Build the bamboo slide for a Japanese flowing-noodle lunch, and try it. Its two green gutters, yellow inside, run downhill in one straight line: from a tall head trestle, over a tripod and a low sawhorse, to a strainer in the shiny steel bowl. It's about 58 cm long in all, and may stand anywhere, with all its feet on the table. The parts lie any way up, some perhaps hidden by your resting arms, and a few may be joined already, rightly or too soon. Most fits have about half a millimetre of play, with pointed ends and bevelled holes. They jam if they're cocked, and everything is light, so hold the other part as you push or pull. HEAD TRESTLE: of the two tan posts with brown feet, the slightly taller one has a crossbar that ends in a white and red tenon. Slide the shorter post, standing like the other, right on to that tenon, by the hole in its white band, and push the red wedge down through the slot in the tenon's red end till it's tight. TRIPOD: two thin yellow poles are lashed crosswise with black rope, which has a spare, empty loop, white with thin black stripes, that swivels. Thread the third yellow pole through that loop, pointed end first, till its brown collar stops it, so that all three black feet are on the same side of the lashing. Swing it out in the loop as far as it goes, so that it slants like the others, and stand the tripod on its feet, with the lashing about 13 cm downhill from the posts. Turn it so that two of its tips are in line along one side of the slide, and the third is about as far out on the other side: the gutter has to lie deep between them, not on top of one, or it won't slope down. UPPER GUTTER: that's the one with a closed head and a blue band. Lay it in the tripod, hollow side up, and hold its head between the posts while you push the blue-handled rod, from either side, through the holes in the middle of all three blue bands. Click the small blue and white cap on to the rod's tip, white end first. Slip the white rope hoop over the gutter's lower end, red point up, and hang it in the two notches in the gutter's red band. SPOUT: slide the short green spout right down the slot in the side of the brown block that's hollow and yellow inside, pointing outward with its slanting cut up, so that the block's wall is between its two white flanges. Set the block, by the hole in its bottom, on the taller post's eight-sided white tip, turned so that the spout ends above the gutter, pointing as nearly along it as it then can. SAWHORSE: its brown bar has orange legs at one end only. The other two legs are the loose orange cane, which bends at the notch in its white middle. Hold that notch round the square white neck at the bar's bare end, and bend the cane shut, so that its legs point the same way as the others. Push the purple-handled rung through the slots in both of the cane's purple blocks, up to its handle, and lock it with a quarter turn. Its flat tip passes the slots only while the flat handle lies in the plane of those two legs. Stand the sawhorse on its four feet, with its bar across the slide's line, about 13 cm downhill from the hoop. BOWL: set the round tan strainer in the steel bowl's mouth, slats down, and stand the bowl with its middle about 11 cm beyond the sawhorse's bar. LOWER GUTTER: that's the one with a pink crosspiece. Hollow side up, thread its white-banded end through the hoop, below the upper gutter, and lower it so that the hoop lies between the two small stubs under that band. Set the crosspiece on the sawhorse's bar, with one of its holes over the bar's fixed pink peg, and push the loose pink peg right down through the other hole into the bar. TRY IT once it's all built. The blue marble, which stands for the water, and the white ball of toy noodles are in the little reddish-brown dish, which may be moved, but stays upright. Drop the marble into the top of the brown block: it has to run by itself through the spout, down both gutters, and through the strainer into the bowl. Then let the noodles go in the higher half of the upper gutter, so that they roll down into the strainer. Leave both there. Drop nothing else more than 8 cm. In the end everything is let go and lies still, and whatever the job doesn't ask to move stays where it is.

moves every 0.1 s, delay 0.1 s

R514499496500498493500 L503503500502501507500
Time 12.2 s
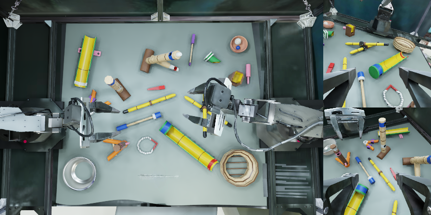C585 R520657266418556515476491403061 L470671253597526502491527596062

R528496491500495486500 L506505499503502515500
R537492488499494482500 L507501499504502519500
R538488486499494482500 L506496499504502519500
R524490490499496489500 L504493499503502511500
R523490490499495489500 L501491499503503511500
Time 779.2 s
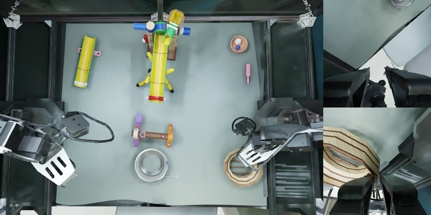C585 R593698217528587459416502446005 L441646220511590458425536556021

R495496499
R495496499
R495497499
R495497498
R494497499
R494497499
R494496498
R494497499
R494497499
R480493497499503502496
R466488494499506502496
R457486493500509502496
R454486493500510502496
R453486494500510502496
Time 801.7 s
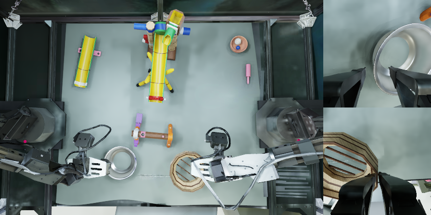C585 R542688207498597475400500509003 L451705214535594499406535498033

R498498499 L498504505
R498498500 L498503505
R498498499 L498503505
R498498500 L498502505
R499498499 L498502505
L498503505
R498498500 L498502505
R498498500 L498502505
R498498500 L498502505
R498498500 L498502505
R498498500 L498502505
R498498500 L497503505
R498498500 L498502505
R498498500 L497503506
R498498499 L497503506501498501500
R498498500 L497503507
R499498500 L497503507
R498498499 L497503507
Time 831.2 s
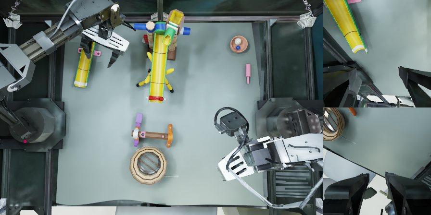C585 R553653223489597476412480457025 L448681305468585458408484536061

R535487507501489501500 L482517525490492497500
R524494505501493500500 L485510520493493498500
R511501502500496499500 L484510518494494498500
R504506501 L483512518492494497500
R502507500 L479517522491492496500
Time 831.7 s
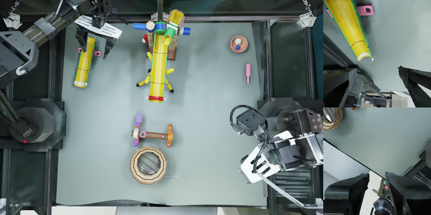C585 R561648225488596476418477448025 L441689313474579445405490530061

R501507501501500497500 L483509517494493497500
R501507500501500497500 L484508514495493496500
R501507500 L486509511494495496500
R500507500 L485511511494495496500
R500507500 L484508511495494496500
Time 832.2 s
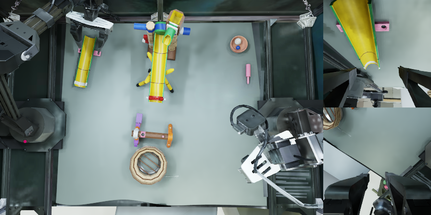C585 R562648225489596476418477448025 L434697320482574435403495522061

R500507500 L489504508497495496500
R500507500 L493503503498497497500
R500507500 L496503499499498497500
R500507500 L497503497
R500507500 L496503495
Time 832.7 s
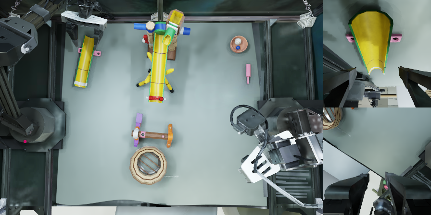C585 R562648225489596476418477448025 L430700322487573433402499518061

R500507500 L495503494498498499500
R500507500 L494503494497498499500
R500507500 L494502494497498499500
R500507500 L496500495
R500507500 L497498496
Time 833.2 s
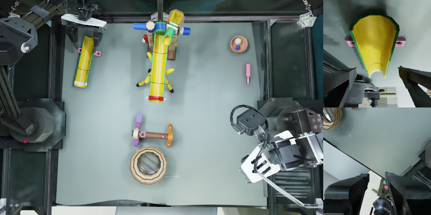C585 R562648225489596476418477448025 L429703321488572431401499517061

R500507500 L498496496
R500507500 L498496496
R500507500 L498496496
R501506500 L498496497
R501506500 L498496497
R501506500 L498496497
R501506500 L498496497
R501506500 L498496497
R500506500 L499496498
R500506500 L500495498
R500505500 L500496499
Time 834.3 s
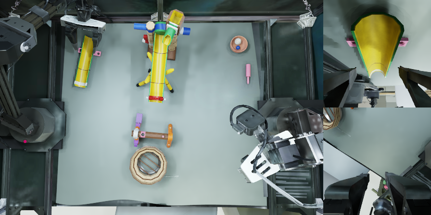C585 R562649225489596476417477448025 L428703320489570430401500516061

R501505500 L500496499
R501505500 L500496500
R500505500 L500495500
R501506500 L500498497
R501506500 L500500496
R500506500 L500501496
R500505500 L500500496
R500505500 L501500495
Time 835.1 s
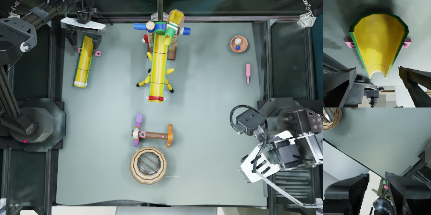C585 R562649225489596476417478448025 L428705318488570429401500516061

R500505500 L501500495
R500505500 L501498496
R500505500 L502496499
R500505500 L502495500
R500505500 L502495500
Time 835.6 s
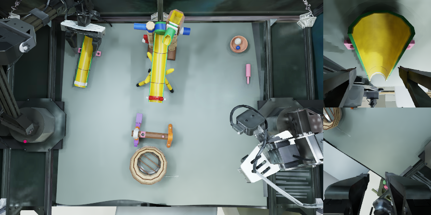C585 R562649225489596476417478448025 L427706317489570429401500515061

R500505500 L502495501
R501504500 L502495500
R500504500 L502495500
R501504500 L502495500
R500504500 L502495500
R500504500 L502495500
R500504500 L502495500
R500504500 L502495500
R500504500 L502495500
R501503500 L502495500
R500502500 L502495501
L502495500
L502495500
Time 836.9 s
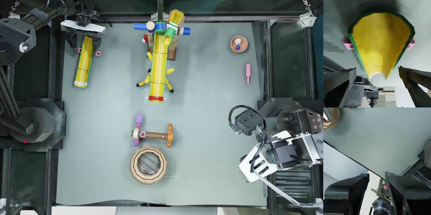C585 R562650225490597476417479448025 L427706317489570429401500515061

L502495500
L502494500
L503494500502501498500
L503495500
L502495500
L502496499
L502497500
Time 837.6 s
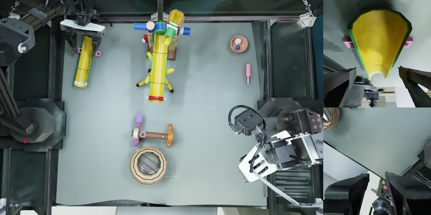C585 R561650225491597476417479448025 L428706317490571430401501516061

L502498499
L502498499
L501498500
L501499500
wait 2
L501498499
L501498499
L501498499
L501498500
L501498500
L501498500
L501498501
L501498500
L501497500
L501498500
L501497500
L501498501
L501497500
L501498500
L501498500
L501497500
L501498500
L501497500
L501498500
L501498500
L501501497
L500503495
L500505493
L500504493
L501503494
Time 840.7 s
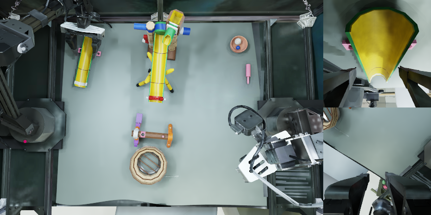C585 R562650225491597476417479448025 L427708315490571430401501516061

L501503494
L501504494
L501503495
L502501496
L502499498
